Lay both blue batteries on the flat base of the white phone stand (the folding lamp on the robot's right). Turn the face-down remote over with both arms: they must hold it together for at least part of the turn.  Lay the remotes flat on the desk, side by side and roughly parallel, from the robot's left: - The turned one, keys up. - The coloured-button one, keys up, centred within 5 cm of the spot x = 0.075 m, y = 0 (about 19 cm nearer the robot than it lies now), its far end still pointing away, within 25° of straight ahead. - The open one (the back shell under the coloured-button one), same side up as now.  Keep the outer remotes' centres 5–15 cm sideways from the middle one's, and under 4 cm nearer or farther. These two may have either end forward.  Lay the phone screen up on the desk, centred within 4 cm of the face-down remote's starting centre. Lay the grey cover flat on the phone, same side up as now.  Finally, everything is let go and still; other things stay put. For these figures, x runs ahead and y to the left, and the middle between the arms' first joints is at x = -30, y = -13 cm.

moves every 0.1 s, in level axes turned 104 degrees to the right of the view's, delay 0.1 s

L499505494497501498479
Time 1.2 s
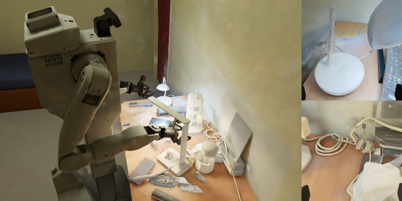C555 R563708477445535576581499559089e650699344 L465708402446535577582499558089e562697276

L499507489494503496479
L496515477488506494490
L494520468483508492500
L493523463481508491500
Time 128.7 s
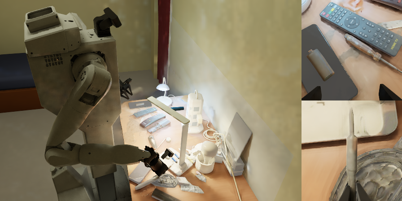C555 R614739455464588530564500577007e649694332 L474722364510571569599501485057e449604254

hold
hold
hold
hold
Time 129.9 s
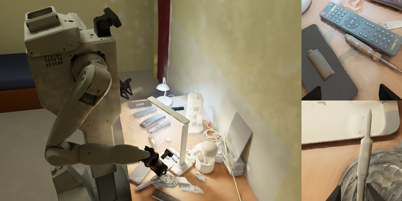C555 R614739455464588530564500577025e649694332 L474722364510571569599501485057e449604254

Re506498500
hold
hold
hold
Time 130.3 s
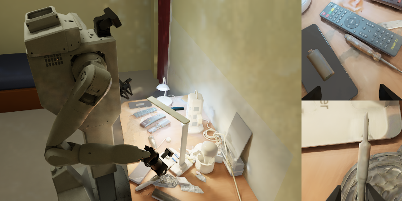C555 R613739455463588530564500577025e649693331 L474722364510571569599501485057e449604254

hold
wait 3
R500499501500500500508
R500499501500500500508
R501499502500500500505
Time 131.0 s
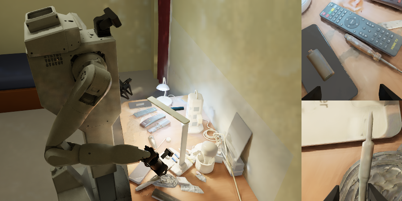C555 R613739455464588530564500577030e650693332 L474722364510571569599501485057e449604254

R501499502
R501499502
R501499502
hold
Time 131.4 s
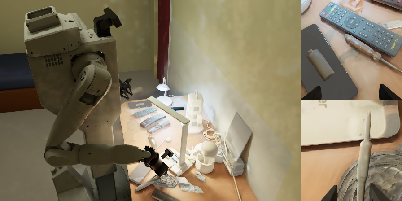C555 R613739455464588530563500577032e650693332 L474722364510571569599501485057e449604254

hold
hold
hold
R501499500500501500483
R501498500500503500483
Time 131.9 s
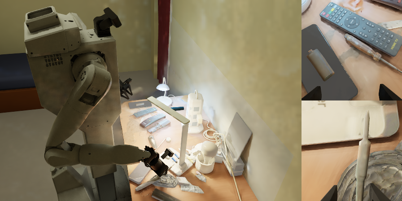C555 R614739455464588530564500577028e650693332 L474722364510571569599501485057e449604254

R502497502500505500492
R502495503500506500500
R501495503501506500500
R500495502501505500500
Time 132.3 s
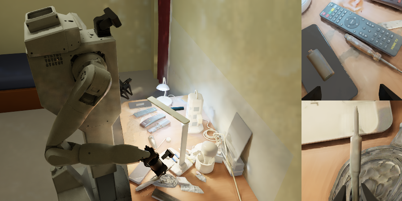C555 R615739455465589531568501574015e649694332 L474722364510571569599501485057e449604254

R499497501500502500484
R500498501500501500484
R500499501501500499493
R500499501501500499494
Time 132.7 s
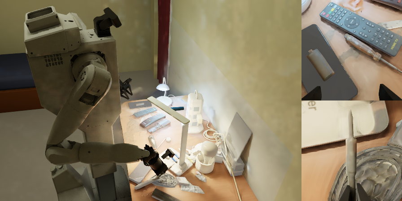C555 R615738456466588532571501571006e646694331 L474722364510571569599501485057e449604254

R500499501501500500494
hold
R500497500
R500495500
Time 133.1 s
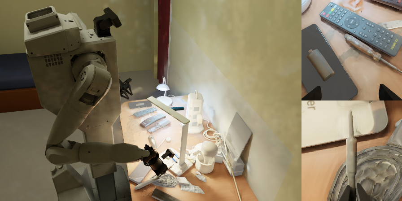C555 R615738456467588532571501571006e646694331 L474722364510571569599501485057e449604254

R498494498
R496495496500499500494
R495497495
R495499495499498500494
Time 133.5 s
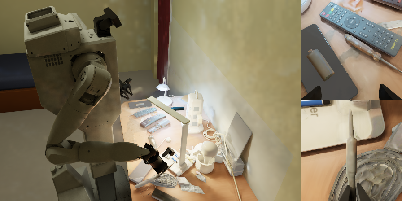C555 R614735456466588534570500571006e646694331 L474722364510571569599501485057e449604254

R498501496
hold
hold
hold
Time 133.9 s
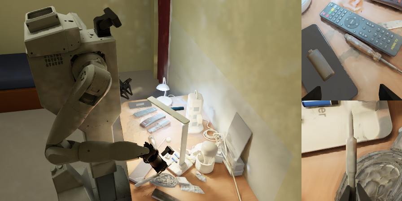C555 R613735455466588532570501572006e646694330 L474722364510571569599501485057e449604254

hold
R500502500
R500504500
R500506499
R499507499
R499507500
R499506500
R499504500
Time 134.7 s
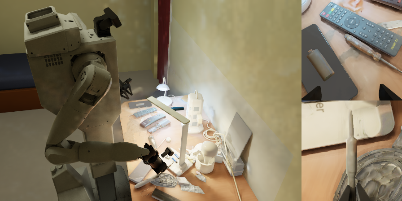C555 R613737455466589532570501572006e646693330 L474722364510571569599501485057e449604254

R499502500
hold
hold
R500500500
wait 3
R500500500500500500514
R500500500500500500506
hold
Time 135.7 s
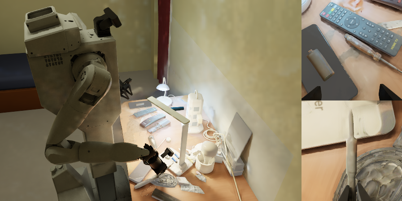C555 R613738455466589532570501572011e646693330 L474722364510571569599501485057e449604254

hold
hold
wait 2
R500500500500500500511
R500500500500500500511
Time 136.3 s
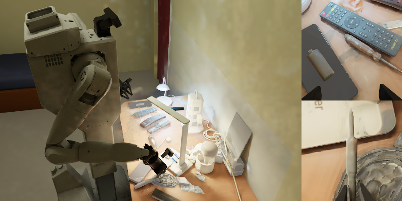C555 R613738455466589532570501572014e646693330 L474722364510571569599501485057e449604254

R500500500500500500507
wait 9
R500494500
R500488500
R498477500
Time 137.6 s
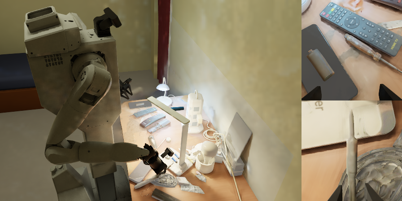C555 R613737455466588532570501572022e646693330 L474722364510571569599501485057e449604254

R497470500
R483474495501495500500
R468480489501490500500
R452487481500487501500e495502500
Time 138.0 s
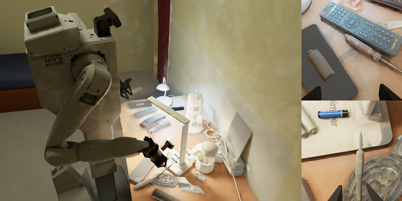C555 R608727453464588531567501575022e649693331 L474722364510571569599501485057e449604254

R447490480501486500500e488503500
R444496482501487501500
R441499484501486503500
R449508490502488501500e481508507
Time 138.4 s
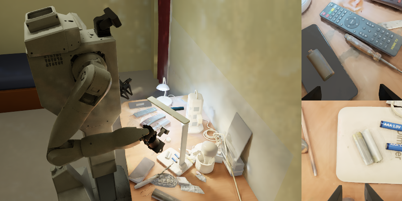C555 R585725443458588523551502586022e647694332 L474722364510571569599501485057e449604254

R452516492501489500500e475509507
R449518491500490501500
R447516490500489501500
R463512495501492500500
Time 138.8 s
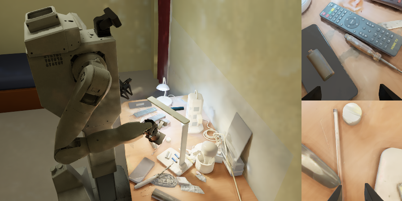C555 R564731439454587516536502593022e640697335 L474722364510571569599501485057e449604254

R475509499501494500500e485505506
R490504501e490502502
R496502500
hold
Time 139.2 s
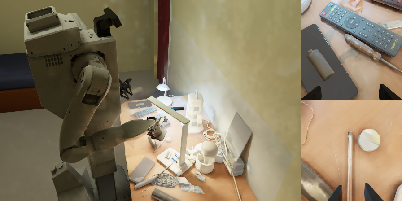C555 R555734439453587515529500596022e635699338 L474722364510571569599501485057e449604254

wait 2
R497505500499500498500
R494511500499500497500
R490517500499500496500
R489518503499501495500
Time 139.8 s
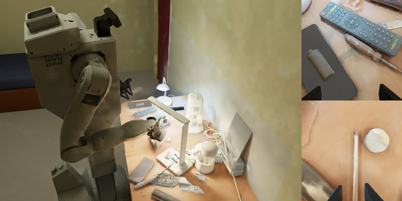C555 R554737437455588513528501596022e634699338 L474722364510571569599501485057e449604254

R491516503499501495500
R493513503e486502501
R496511503e486500497
R495509501
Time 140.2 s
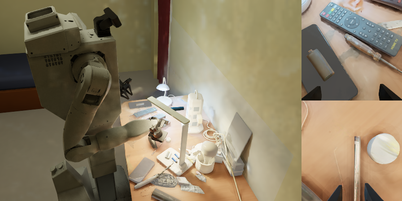C555 R551744438460591512529500596022e631701340 L474722364510571569599501485057e449604254

R497505500
R499504502
R499505503
R500504502500500499477
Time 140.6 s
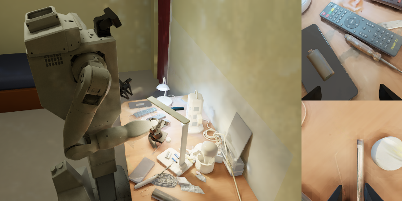C555 R550746438460591512529500596022e628700339 L474722364510571569599501485057e449604254

R500501501499500500477
R500500501500500500491
R500500500500500500495
R500500500500500500495
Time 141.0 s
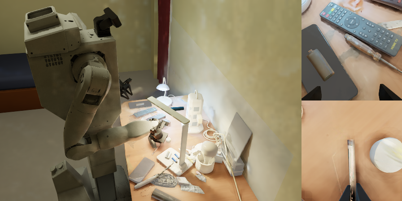C555 R549747438460591512529501596006e628701340 L474722364510571569599501485057e449604254

R500500501500500500495
R500500501500499500495
R500500501500497500495
R500500502500495500495
R501500503501493500495
R501499504501492500495
R500500502500491500495
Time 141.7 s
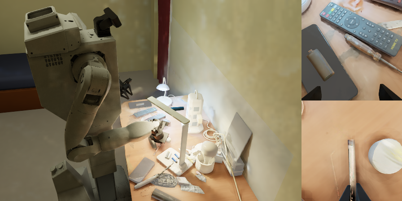C555 R550747439459591509522500598006e631702343 L474722364510571569599501485057e449604254

R500500503500491500495
R501499504500492500495
R501499503500494500495
R500500502500495500495
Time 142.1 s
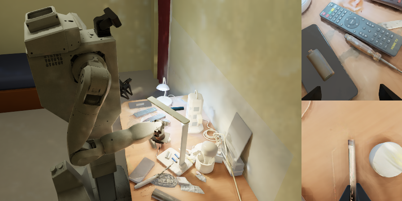C555 R550747440459591504511501599006e635703349 L474722364510571569599501485057e449604254

hold
Re497500499
Re496500497
hold
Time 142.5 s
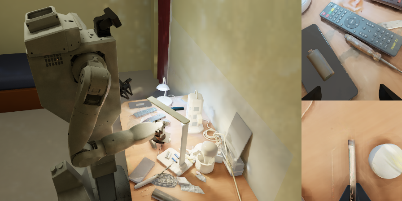C555 R550747440458591502507501600006e636704351 L474722364510571569599501485057e449604254

hold
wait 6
R500500500500500500514
R500501500500500500514
R500500500500500500511
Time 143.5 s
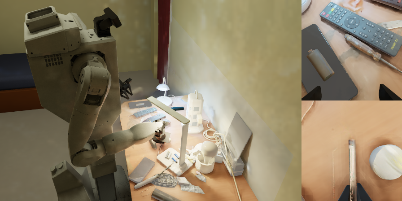C555 R550747440458591502507501600012e635704351 L474722364510571569599501485057e449604254

hold
hold
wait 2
R501495500
R503490500
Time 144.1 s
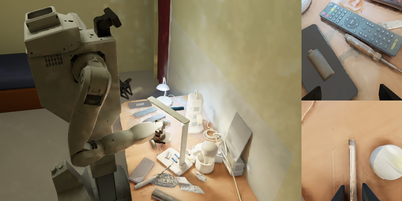C555 R550747440458591502507501600018e635704351 L474722364510571569599501485057e449604254

R506479500
R510472500
R521470501502502503500e511496490
R531472501502503505500e513492481
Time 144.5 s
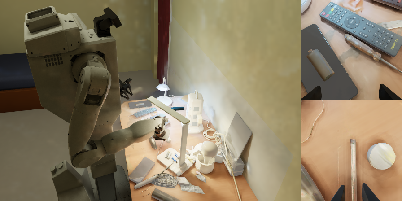C555 R552737441457590503507501600018e637703351 L474722364510571569599501485057e449604254

R536480497501504505532
R532484493500503506532
R531485494500503507519
R522491496501502504500
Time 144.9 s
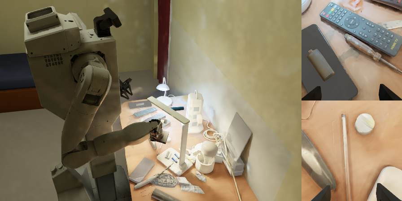C555 R566729441450586507512500599047e643700344 L474722364510571569599501485057e449604254

R522492496501502503500e519491488
R526489496500503506500e523488486
R536486499502504506500
R526494498501502502500
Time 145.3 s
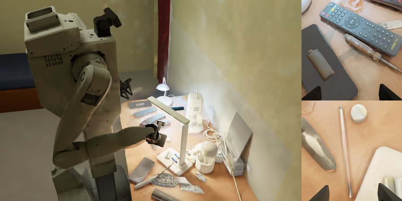C555 R576724441444582510517499599049e648696337 L474722364510571569599501485057e449604254

R522496494500502503500e519488488
R526493496500502507500e520486485
R537493499502503506500
R527499496500502502500
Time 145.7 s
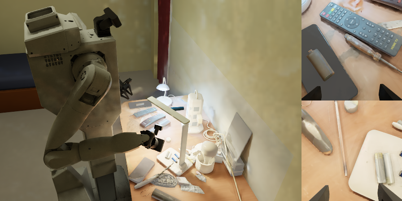C555 R588721441439578513521499598049e655692332 L474722364510571569599501485057e449604254

R519498495500502503500e513488489
R519494497500502505500e513488489
R525496499501503503500
R520499497500502502500
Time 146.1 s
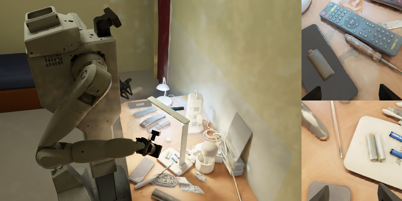C555 R598720441436575516524500597049e659687327 L474722364510571569599501485057e449604254

R512498497500501503500
R508499498e508494496
R508500498500501502500e509494497
R508499499
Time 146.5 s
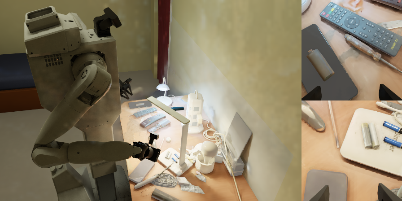C555 R603719440434573518526500597049e661685324 L474722364510571569599501485057e449604254

R509500499
R508500499500501501500
R507499499
R507500499500501502500
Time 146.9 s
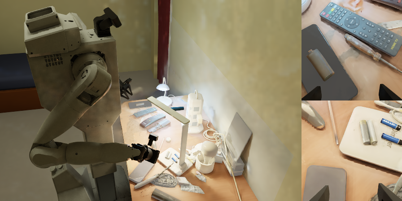C555 R606718440433572519527500596049e662684323 L474722364510571569599501485057e449604254

R504500499
R501501498
hold
hold
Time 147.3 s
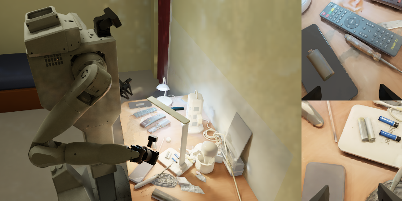C555 R608718440432571519527500596049e662683322 L474722364510571569599501485057e449604254

hold
hold
hold
hold
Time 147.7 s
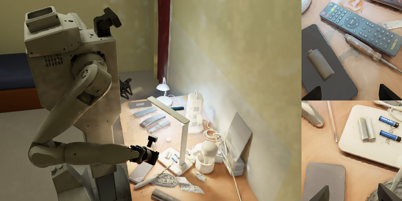C555 R607718440432571519527500596049e662683322 L474722364510571569599501485057e449604254

hold
hold
hold
hold
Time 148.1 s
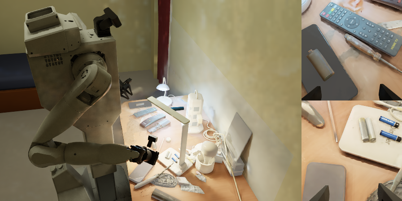C555 R607718440432571519527500596049e662683322 L474722364510571569599501485057e449604254

hold
hold
hold
hold
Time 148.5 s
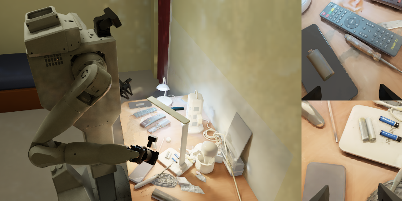C555 R607718440432571519527500596049e662683322 L474722364510571569599501485057e449604254

done
